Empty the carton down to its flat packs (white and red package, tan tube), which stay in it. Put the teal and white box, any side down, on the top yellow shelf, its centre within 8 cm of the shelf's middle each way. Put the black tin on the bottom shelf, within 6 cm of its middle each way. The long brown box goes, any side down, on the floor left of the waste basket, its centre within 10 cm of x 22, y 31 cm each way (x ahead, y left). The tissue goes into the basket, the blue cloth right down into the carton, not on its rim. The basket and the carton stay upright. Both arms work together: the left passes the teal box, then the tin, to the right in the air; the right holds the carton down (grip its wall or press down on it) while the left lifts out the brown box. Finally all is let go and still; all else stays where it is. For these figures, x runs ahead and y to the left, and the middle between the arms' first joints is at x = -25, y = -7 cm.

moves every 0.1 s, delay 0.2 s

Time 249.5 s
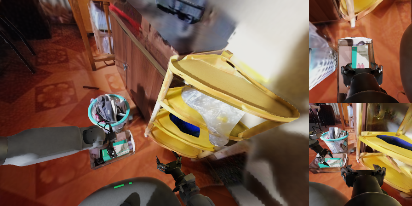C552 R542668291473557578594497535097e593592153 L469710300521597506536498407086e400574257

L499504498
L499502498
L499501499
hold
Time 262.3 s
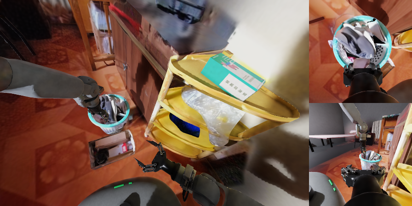C552 R503647287422532554556498583096e630584199 L444672333503600503595499467069e424527277

R479548503492507492500 L499502498
R485534501494505494500 L499502498
R489523500497503497500 L499502498
R495514499 L499502498
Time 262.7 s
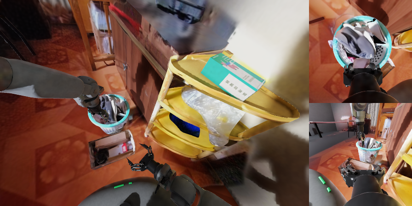C552 R496664290431545557563498577096e619600197 L444672333503600503595499467069e424527277

R499508498 L499502498
R501504498 L499502498
R501504498 L499502498
R501503498 L499502498
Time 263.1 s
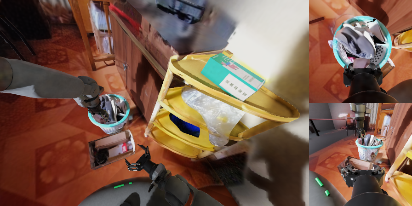C552 R494668290433547558565499576096e615603196 L444672333503600503595499467069e424527277

R501503498 L499502498
R500503498e497501496 L499501498
R500502498e497501496 L499501498
L499502498
L499501498
L499501498
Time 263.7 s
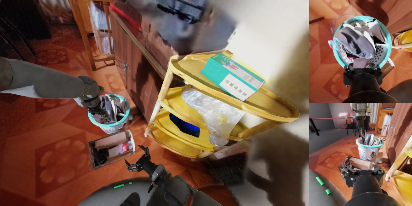C552 R494669290433547558565499576096e615604196 L444672333503600503594499467069e424527277

L499501498
L499501498
L499501498
L499501498
L499501498
L499501498500500501526
L499500498500500501526
L500488498500500500519
L501475501500500499505
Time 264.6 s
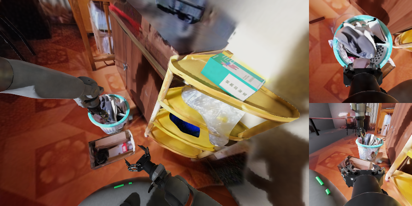C552 R494669290433547558565499576096e615604195 L444672332502600503595500467088e424525276

L500455498
L502443491
L502466466
L501497441
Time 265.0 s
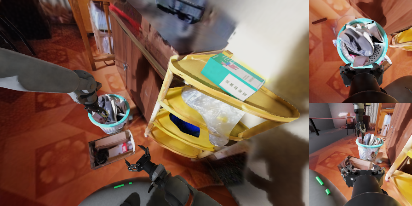C552 R494669290433547558565499576096e615604195 L443660331502600503595499468093e422518274

L501522424498504500500
L502528430499507500500e478504491
L502541441499512501500e484521500
L502551451500517501500
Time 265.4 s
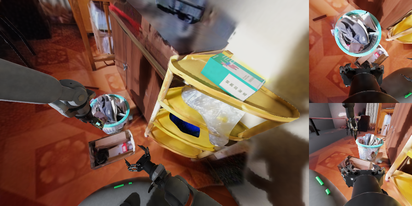C552 R494669290433547558565499576096e615604195 L442661307502600505593500463093e415511268

L502558461500520502500
L500561468500521502500
L501556481500515501500e496552507
L498549490500508501500e490551501
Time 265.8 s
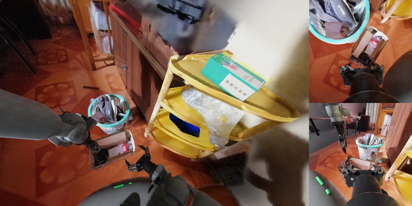C552 R494669290433547558565499576096e615604195 L442681292501600505581503441093e412522271

L500534501502503500500
L501521504
L500509506
L500502506e496505498
